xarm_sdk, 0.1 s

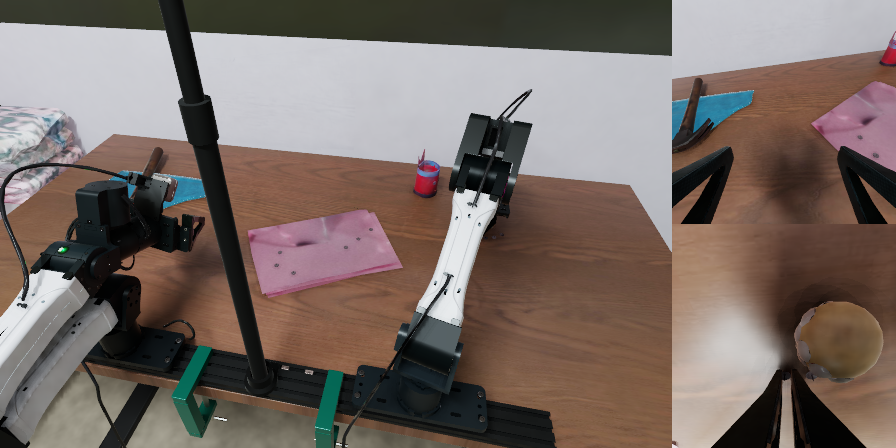R 455 -369 13, -4 2 -100, -5 -100 -1, 9. L 219 236 152, 93 -9 -35, -12 -99 -8, 91. Camera -356 -195 655, 76 16 -63, 20 -98 0
right.set_servo_cartesian([455.3, -368.7, 13.3, -179.2, 2.1, -2.7])
right.set_gripper_position(84)
left.set_servo_cartesian([218.8, 235.7, 152.2, -167.6, -69.3, -18.6])
left.set_gripper_position(850)

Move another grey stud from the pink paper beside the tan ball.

right.set_servo_cartesian([458.8, -374.9, 18.3, -179.8, 0.7, -1.8])
right.set_gripper_position(63)
left.set_servo_cartesian([218.8, 235.7, 152.4, -167.6, -69.4, -18.6])
